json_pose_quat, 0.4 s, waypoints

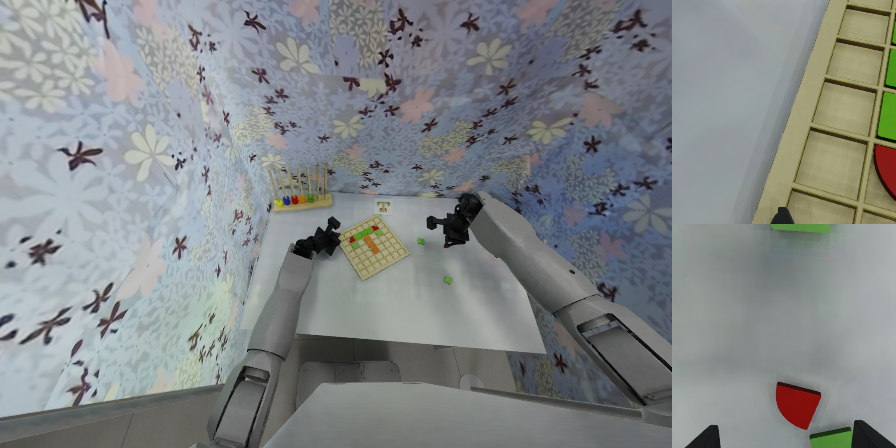R 572 -364 65, 0 0 -100, 98 -19 0, 49. L 614 50 19, 60 -59 -55, -71 -71 -1, 0. Base. Camera 162 61 824, 53 0 -85, -1 -100 0
{"right": {"position": [0.572, -0.364, 0.065], "rotation": [0.001, -0.771, -0.637, 0.001], "gripper": 0.049}, "left": {"position": [0.614, 0.050, 0.019], "rotation": [0.178, 0.812, -0.338, 0.441], "gripper": 0.000}, "base": [0.000, 0.000, 0.000]}

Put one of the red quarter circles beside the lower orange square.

{"right": {"position": [0.574, -0.394, 0.056], "rotation": [-0.006, -0.803, -0.596, 0.002]}, "left": {"position": [0.608, 0.053, 0.009], "rotation": [0.173, 0.820, -0.337, 0.429]}}
